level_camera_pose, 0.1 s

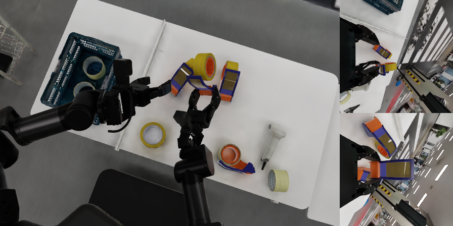R 164 1173 319, 34 18 92, 82 -53 -20, 60. L -22 1043 310, 53 66 53, 84 -46 -27, 80. Camera 1293, 1 98 19, 100 -1 0
R541793330534518592582447480060 L495761327553566553584454473080

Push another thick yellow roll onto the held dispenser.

R536792323536534587593475472019 L495762327553566553584453473080
